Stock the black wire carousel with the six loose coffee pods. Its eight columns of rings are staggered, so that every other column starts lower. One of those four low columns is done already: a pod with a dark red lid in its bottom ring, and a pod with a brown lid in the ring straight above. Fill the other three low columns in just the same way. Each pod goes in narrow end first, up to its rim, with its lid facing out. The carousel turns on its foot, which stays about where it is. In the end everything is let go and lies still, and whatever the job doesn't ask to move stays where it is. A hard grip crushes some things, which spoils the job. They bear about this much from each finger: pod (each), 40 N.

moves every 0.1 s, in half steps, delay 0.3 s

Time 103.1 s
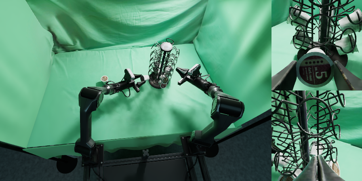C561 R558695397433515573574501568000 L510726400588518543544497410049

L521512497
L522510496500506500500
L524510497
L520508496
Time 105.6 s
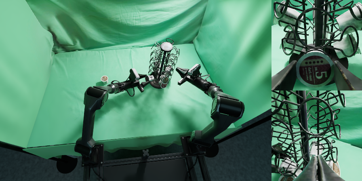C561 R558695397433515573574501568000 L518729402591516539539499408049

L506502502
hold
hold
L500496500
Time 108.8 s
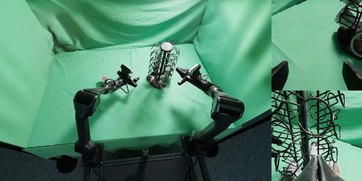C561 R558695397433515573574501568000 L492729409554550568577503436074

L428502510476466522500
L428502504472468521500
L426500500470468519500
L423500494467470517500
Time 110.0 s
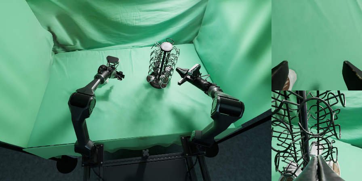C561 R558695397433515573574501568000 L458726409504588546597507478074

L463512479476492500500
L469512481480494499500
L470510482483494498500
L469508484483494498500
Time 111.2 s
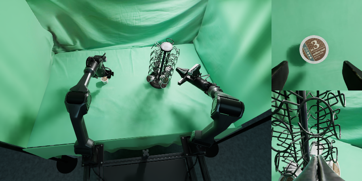C561 R558695397433515573574501568000 L443725402502598521600500491074

L492510493494498500500
L492510493
L492510493
L494508495
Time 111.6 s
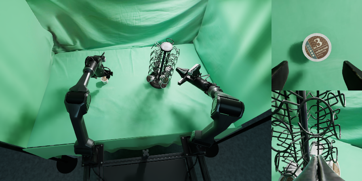C561 R558695397433515573574501568000 L442725402502598519600499492074

L495504496
L497502497
hold
hold
hold
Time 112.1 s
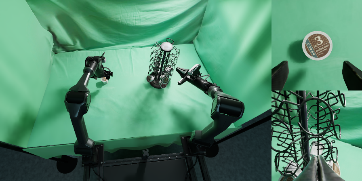C561 R558695397433515573574501568000 L442726401502598517600499492074

L504514514
L507524522
L509530526
L508526525
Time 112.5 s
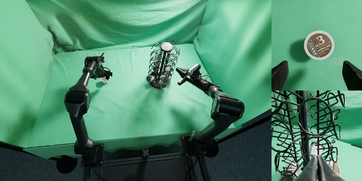C561 R558695397433515573574501568000 L441727402502598517600499492074

L509520521
L508516518
L507514514
L507512514
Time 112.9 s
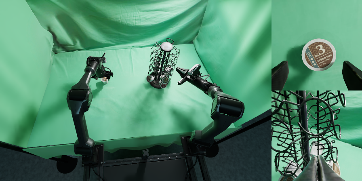C561 R558695397433515573574501568000 L442732405502599515600500492074

L505512512
L505514512
L506512511
L505506510
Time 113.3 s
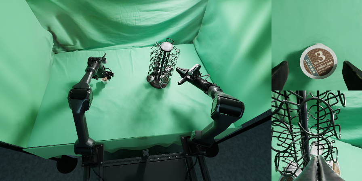C561 R558695397433515573574501568000 L442735406502599515600499492074

L505502507
L503500505
L503498505
L503498505
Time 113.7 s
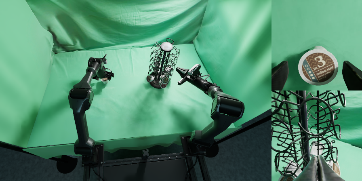C561 R558695397433515573574501568000 L442737406502599515600499492074

L503498505
L505498504
L503500503
hold
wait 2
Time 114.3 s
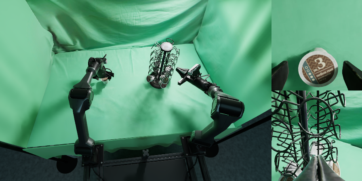C561 R558695397433515573574501568000 L442736407502599517600499492074

hold
L501500498500502500495
L500500500500502500495
L500500500500502500492
L498500499500500500492
L498500499500500500492
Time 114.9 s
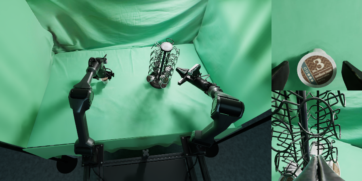C561 R558695397433515573574501568000 L443736407502598517600499492070

L500500500500500500492
L501500498499500502492
L500500497499500502492
L498500499500500500492
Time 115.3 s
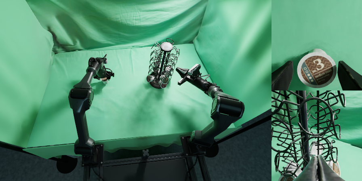C561 R558695397433515573574501568000 L443736407502598517600499492058

L498500499500500500492
L498500499500500500492
L498500499499500502495
L498500499500500500495
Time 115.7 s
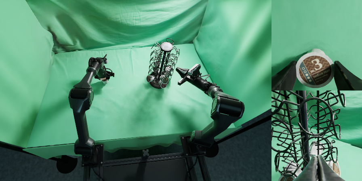C561 R558695397433515573574501568000 L443736407502598517600499492049

L500474497500500500506
L501448496
L517422502509504502500
L535404512520506504500
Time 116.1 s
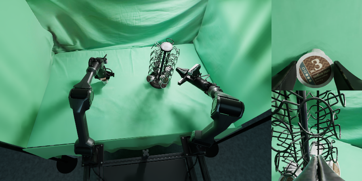C561 R558695397433515573574501568000 L443736407502598517600499492049

L561420524536510504500
L576444528546512505500
L579468531548514502500
L577484530547516501500
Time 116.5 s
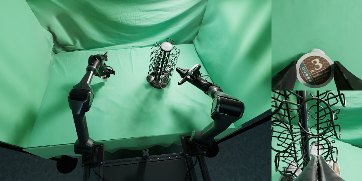C561 R558695397433515573574501568000 L447725408501597524599502489049

L573486526545518497500
L573482523546518495500
L572478520545520491500
L575476517545522488500
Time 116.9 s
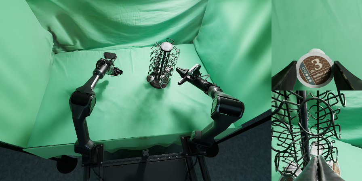C561 R558695397433515573574501568000 L460723411503588547598507480049

L573476513541526486500
L574474509540528484500
L573472505537530482500
L572472499534532479500
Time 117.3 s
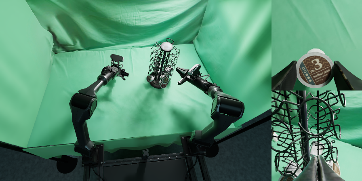C561 R558695397433515573574501568000 L472722413514575564595509470049

L570470492532534478500
L569470488530536478500
L567470484525538477500
L565470480524538476500
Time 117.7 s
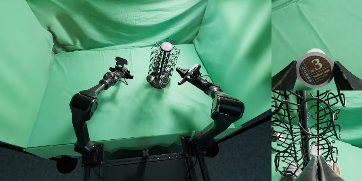C561 R558695397433515573574501568000 L483720413532561573589506455049

L556472475521538476500
L550478472518538476500
L549482468515538476500
L546484465512538476500
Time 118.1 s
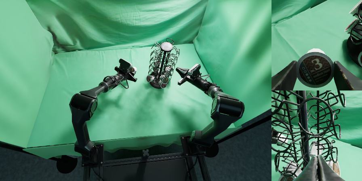C561 R558695397433515573574501568000 L494716410554545571578503438049

L540484463511536478500
L533486465509532481500
L525488471506528484500
L514494483502518489500
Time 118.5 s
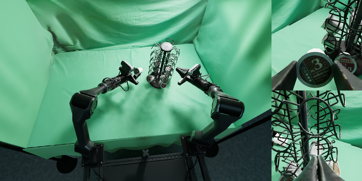C561 R558695397433515573574501568000 L502713404573532560563500423049

L510494485502514489500
L509492489502512491500
L509490489504512490500
L508492488502512491500
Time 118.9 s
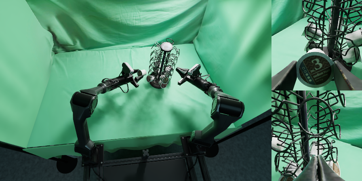C561 R558695397433515573574501568000 L505712400582525551553498415049

L508492488502512491500
L508492488502512491500
L505492494502510491500
L501494498501506493500
